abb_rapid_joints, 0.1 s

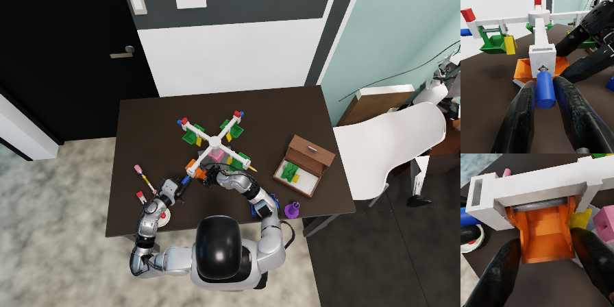R joints -62 -11 27 3 56 75 -10, 339 77 164, 45 58 -68, 79 -62 -1, 52. L joints 1 52 16 -34 -45 42 -26, 300 143 192, 76 -59 -27, -61 -79 -1, 16. Camera -102 -7 1198, 45 -2 -89, -4 -100 1
T_ROB_R: MoveAbsJ [-61.8,-10.6,26.7,2.7,55.8,75.4,-10.5], vmax, fine, tool0;
T_ROB_R: g_MoveTo 51.9;
T_ROB_L: MoveAbsJ [0.8,51.5,16.2,-34.0,-45.0,42.5,-25.5], vmax, fine, tool0;
T_ROB_L: g_MoveTo 15.9;

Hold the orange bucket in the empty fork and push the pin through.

T_ROB_R: MoveAbsJ [-61.9,-10.7,26.8,2.8,56.0,75.3,-10.6], vmax, fine, tool0;
T_ROB_R: g_MoveTo 11.4;
T_ROB_L: MoveAbsJ [-2.5,51.1,13.4,-32.9,-45.0,43.5,-24.0], vmax, fine, tool0;
T_ROB_L: g_MoveTo 0.0;
